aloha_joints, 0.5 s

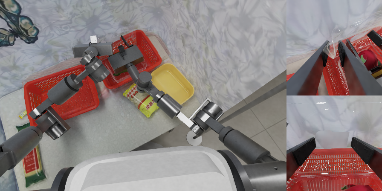R joints 138 -109 -129 -42 -61 18 79, 717 91 146, 93 37 -5, 37 -93 1, 82. L joints -125 -93 148 -95 11 94 -56, 675 178 186, 70 2 -71, 0 -100 -3, 19. Camera 67 10 997, 35 -4 -93, -11 -99 0
[-2.184, -1.619, 2.587, -1.665, 0.184, 1.637, -0.978, 0.20, 2.411, -1.896, -2.255, -0.734, -1.071, 0.317, 1.382, 0.87]

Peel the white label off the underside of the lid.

[-2.162, -1.620, 2.558, -1.676, 0.211, 1.625, -0.949, 0.00, 2.432, -1.893, -2.324, -0.724, -1.086, 0.353, 1.449, 0.87]
